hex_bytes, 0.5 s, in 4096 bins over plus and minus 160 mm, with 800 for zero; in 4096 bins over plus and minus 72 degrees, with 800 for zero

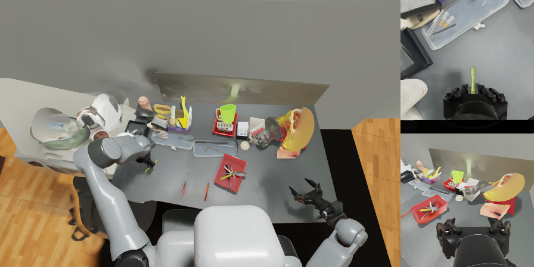R 470 1190 264, -34 59 73, 91 0 42, 89. L -267 1365 400, 1 100 0, 74 0 -67, 27. Camera 1386, 1 92 40, 100 -1 0

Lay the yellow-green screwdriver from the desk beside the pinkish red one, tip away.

800800800800800800000808800869801801800ADA
